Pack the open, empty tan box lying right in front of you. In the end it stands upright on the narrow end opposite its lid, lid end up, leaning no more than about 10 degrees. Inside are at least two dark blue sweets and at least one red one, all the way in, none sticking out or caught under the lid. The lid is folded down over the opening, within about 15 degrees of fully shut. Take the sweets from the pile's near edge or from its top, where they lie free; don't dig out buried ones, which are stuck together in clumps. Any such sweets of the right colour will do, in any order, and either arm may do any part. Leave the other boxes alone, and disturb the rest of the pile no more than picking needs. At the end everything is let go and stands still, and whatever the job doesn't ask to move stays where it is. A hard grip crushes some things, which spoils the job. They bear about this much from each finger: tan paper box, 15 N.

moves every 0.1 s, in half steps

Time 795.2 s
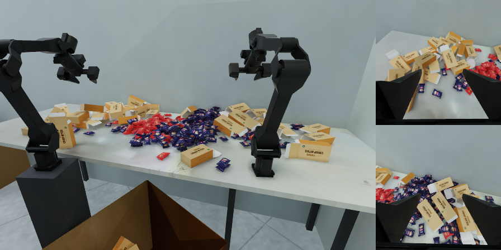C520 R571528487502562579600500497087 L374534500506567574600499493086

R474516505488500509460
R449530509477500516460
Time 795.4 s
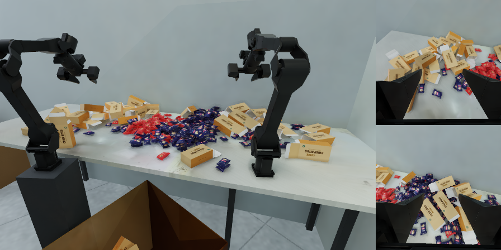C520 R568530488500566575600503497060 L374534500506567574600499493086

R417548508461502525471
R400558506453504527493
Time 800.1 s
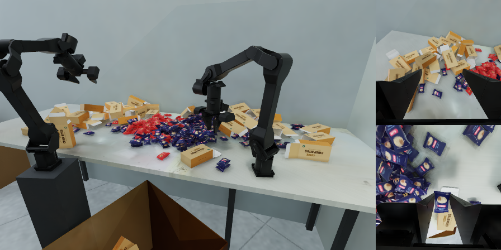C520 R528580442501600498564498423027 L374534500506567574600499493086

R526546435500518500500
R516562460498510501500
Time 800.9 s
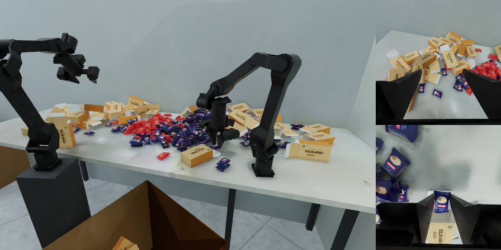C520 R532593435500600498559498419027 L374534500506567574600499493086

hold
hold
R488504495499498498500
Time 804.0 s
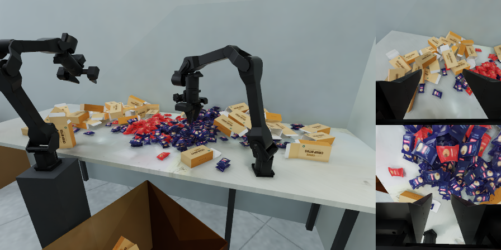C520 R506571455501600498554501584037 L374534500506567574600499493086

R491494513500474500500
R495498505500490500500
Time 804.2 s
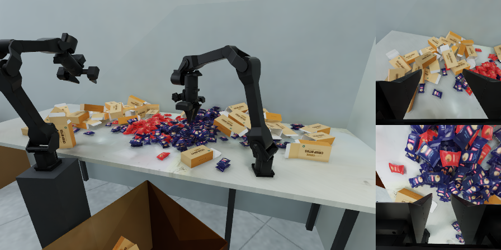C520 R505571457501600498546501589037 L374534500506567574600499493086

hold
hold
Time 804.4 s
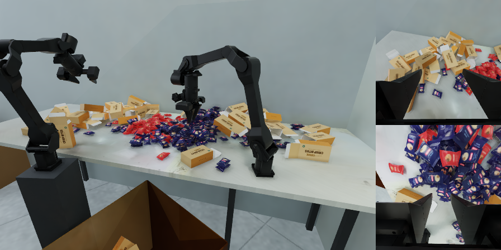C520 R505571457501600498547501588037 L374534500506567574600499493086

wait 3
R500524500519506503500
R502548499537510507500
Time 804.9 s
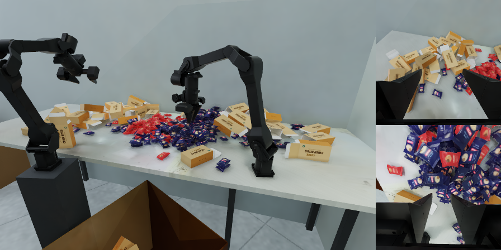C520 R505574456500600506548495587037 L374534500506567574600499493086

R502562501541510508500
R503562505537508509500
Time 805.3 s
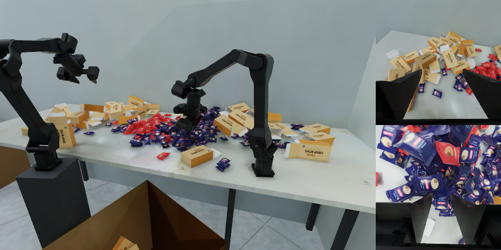C520 R506585458496596526553480582037 L374534500506567574600499493086

R502518506
R500508500
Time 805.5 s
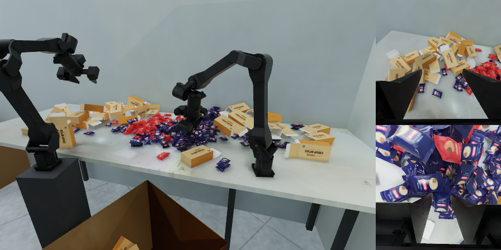C520 R506587458496596526553480582037 L374534500506567574600499493086

hold
hold
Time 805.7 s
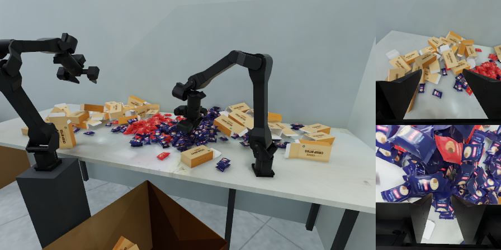C520 R506587458496596526553480582037 L374534500506567574600499493086

hold
R498500501499500498485
R497498503499500498485
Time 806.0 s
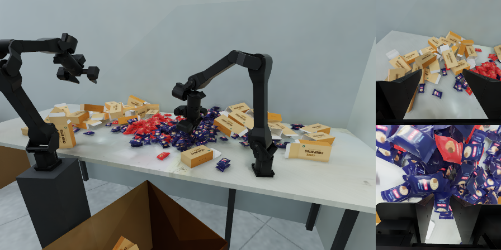C520 R506586458496597526553480582028 L374534500506567574600499493086

R499500502500500500494
hold
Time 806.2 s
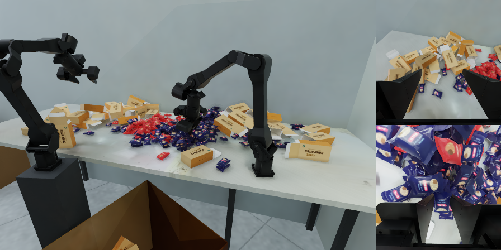C520 R505586458496596526553480582027 L374534500506567574600499493086

hold
hold
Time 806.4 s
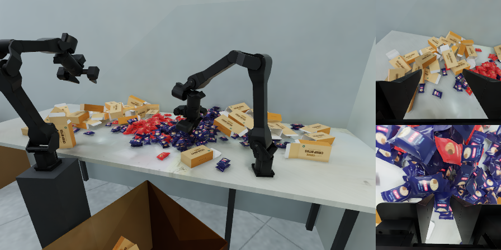C520 R505586458496596526553480582027 L374534500506567574600499493086

R503474497498512501506
R509446494497522503500
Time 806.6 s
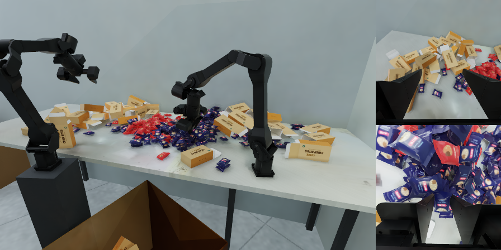C520 R506583458497597525557481580027 L374534500506567574600499493086

R520448482494554508500
R531466475492582510500
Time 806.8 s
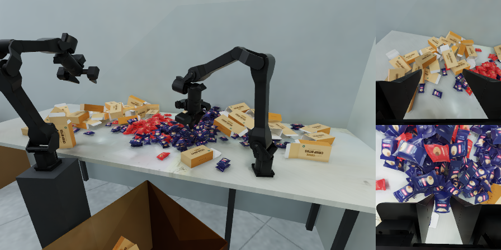C520 R508579456500597523573484567027 L374534500506567574600499493086

R536486472491598513500
R539496469489598513500
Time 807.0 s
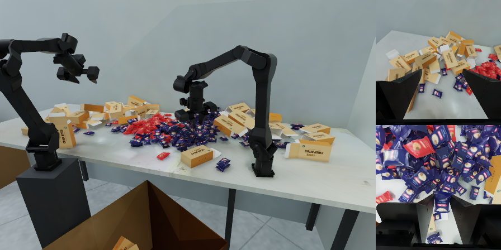C520 R512577453504598520592488538027 L374534500506567574600499493086

R541510466489600513500
R539516467489598513500
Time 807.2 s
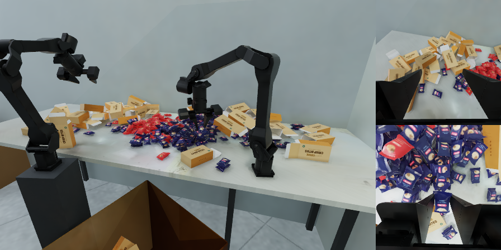C520 R516578449506599515600493505027 L374534500506567574600499493086

R537522467487598512500
R537524467487598512500
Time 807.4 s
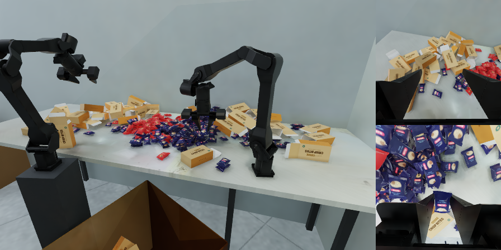C520 R520581446507599508596496471027 L374534500506567574600499493086

R540524464489594513500
R546524461491592513500
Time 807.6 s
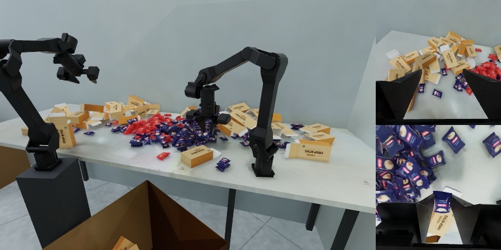C520 R524583443505600503581498442027 L374534500506567574600499493086

R551534458492572508500
R556546454493556506500
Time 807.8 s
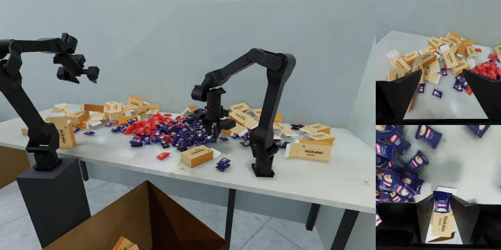C520 R529586438503600499565498424027 L374534500506567574600499493086

R534554472497528503500
R512556491499510502500
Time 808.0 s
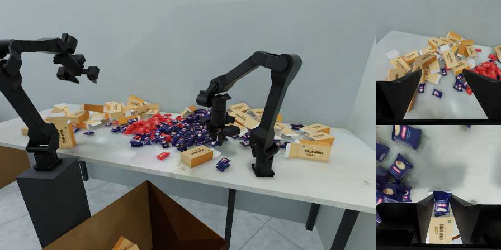C520 R532592436502600498558498418027 L374534500506567574600499493086

R498532501
R500510500
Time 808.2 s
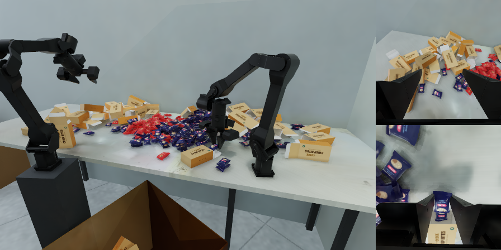C520 R532595436501600499558498419027 L374534500506567574600499493086

hold
hold
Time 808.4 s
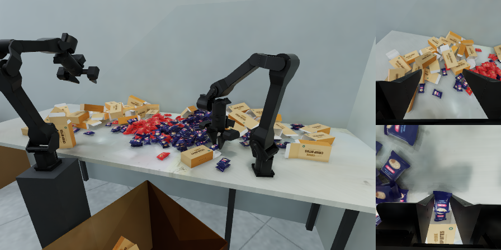C520 R533595436502600498558498419027 L374534500506567574600499493086

hold
hold
R496506501
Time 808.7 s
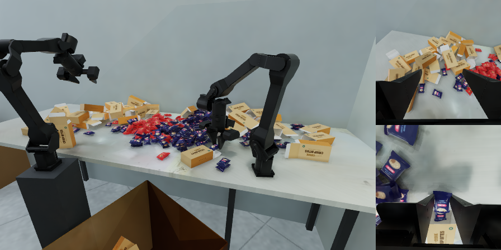C520 R532595436502600498558498419027 L374534500506567574600499493086

R496514501499500502500
R486510493
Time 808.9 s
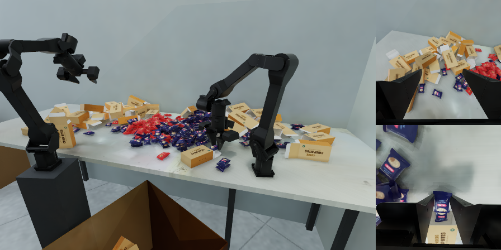C520 R532596436500600498558498419027 L374534500506567574600499493086

R479504483
R471500477
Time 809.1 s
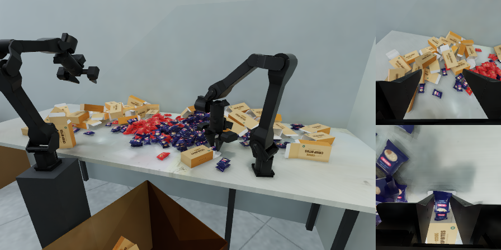C520 R529596434500600498558498419027 L374534500506567574600499493086

R470500479
R474500480
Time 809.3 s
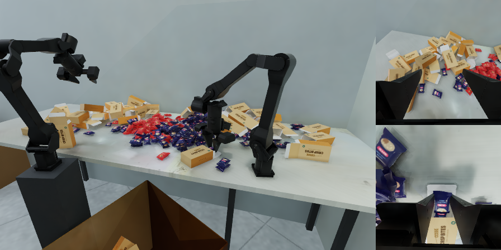C520 R526596432501600498558498419027 L374534500506567574600499493086

R475498482
R485498491
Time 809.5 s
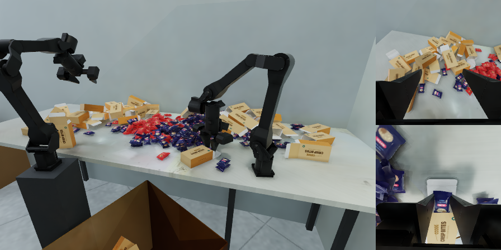C520 R524596430501600498558498419027 L374534500506567574600499493086

R495500497
hold
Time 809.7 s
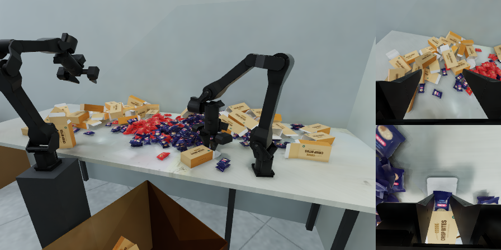C520 R524596430500600498558498419027 L374534500506567574600499493086

hold
hold
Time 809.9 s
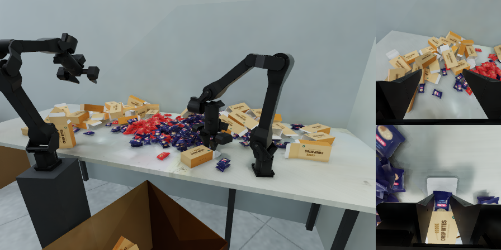C520 R524596430500600498558498419027 L374534500506567574600499493086

R500500500500500500514
R502500499500500500510
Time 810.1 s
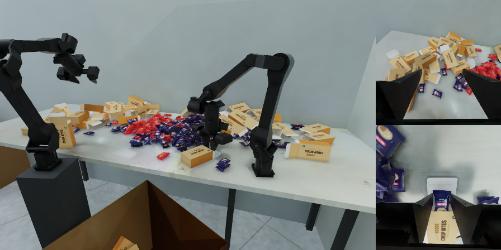C520 R524596430500600498558498419036 L374534500506567574600499493086

R502472501500500500505
R501444504
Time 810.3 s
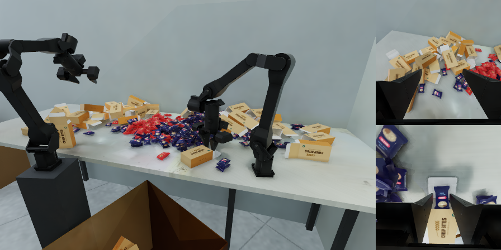C520 R524593431500600498558498419036 L374534500506567574600499493086

R453436502500494500500
R410444495499486498500
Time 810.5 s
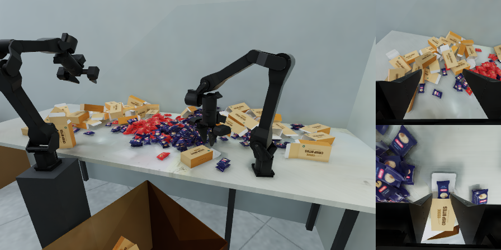C520 R519587431501600498561498421037 L374534500506567574600499493086

R374464492502482499500
R367482492502484499500
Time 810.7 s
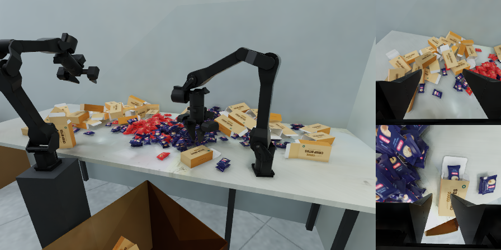C520 R506584430502600498566498424037 L374534500506567574600499493086

R366494492500484500500
R369498491500484500500
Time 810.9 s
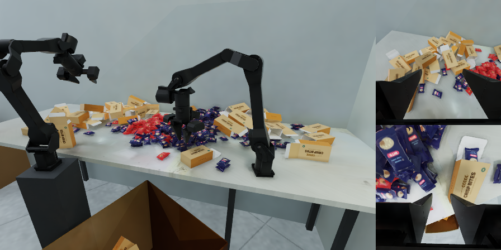C520 R492584429502600498570498428037 L374534500506567574600499493086

R395500493500486500500
R418500495500488500500
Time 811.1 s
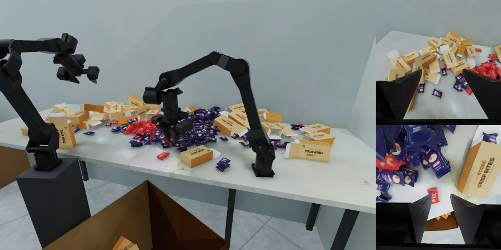C520 R482584428502600498573497432037 L374534500506567574600499493086

R458500499
R488500501
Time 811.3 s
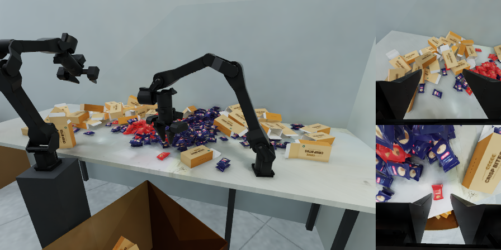C520 R479584428503600498574497433037 L374534500506567574600499493086

hold
hold
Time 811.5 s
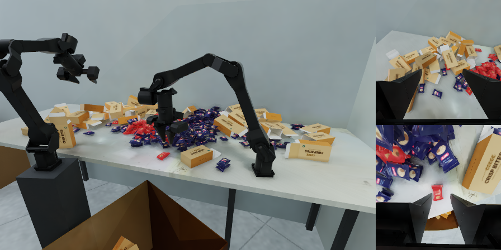C520 R479584428503600498574497433037 L374534500506567574600499493086

hold
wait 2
R492524500500496500505
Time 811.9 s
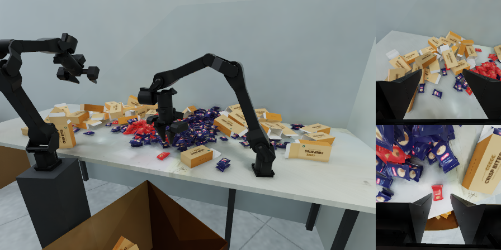C520 R479585428503600498574497433038 L374534500506567574600499493086

R484548502501490502505
R484562500500488500500
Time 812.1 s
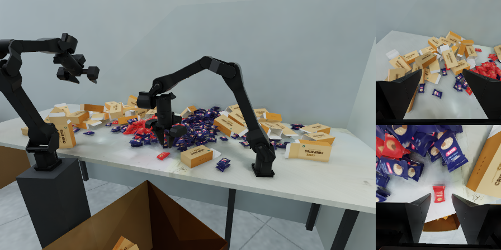C520 R478590428502600498577497436042 L374534500506567574600499493086

R488560501500492500500
R492548502
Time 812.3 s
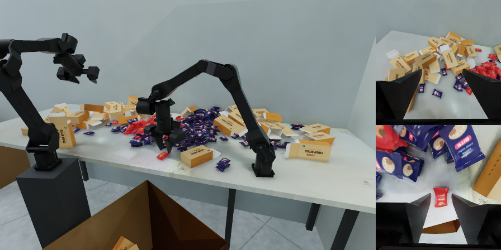C520 R477596428502600499578498438042 L374534500506567574600499493086

R498540501
R498520501
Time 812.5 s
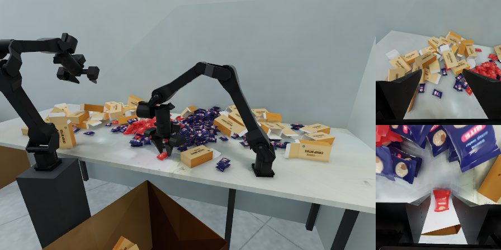C520 R477599428502600499579498438042 L374534500506567574600499493086

R499508498
hold
